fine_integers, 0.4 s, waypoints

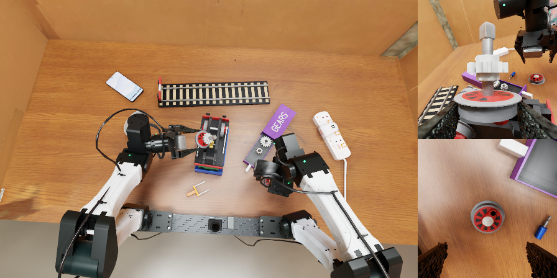R 158 -196 94, 2 4 -100, 98 -19 1, 68. L 250 68 205, 18 -97 -14, -96 -14 -26, 47. Camera 28 31 901, 31 1 -95, 5 -100 1
15842,-19644,9366,-24049,-19845,-667,6808,24975,6819,20504,13281,-14334,14418,4716

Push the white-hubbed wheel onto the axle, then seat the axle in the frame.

15228,-20732,6851,-24329,-19701,-101,6914,24955,6814,20513,13276,-14334,14416,2986
